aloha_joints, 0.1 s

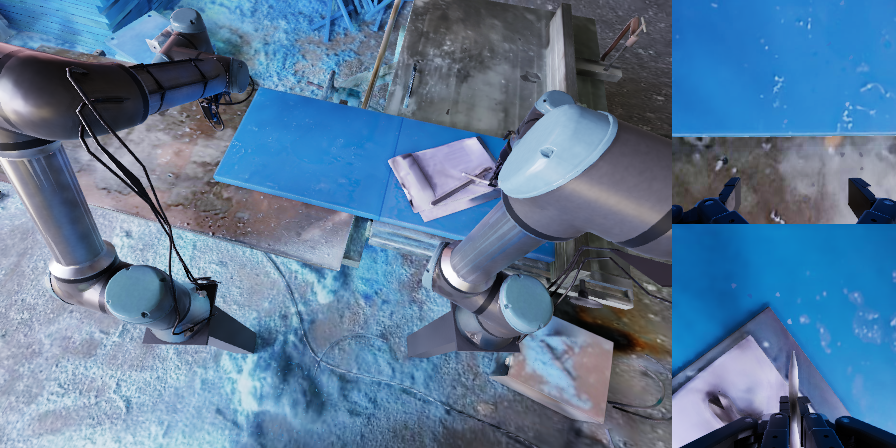R joints 60 -91 134 -133 -90 -105, 399 -476 72, 0 0 -100, -96 27 0, 9. L joints 75 -64 97 -123 -90 -90, 628 374 84, 0 0 -100, -97 25 0, 88. Camera -162 5 908, 44 -1 -90, 2 -100 2
[1.314, -1.123, 1.691, -2.138, -1.568, -1.575, 1.00, 1.049, -1.587, 2.330, -2.316, -1.567, -1.825, 0.11]

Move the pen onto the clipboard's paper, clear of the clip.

[1.314, -1.123, 1.691, -2.138, -1.568, -1.575, 1.00, 1.060, -1.577, 2.320, -2.314, -1.567, -1.856, 0.00]
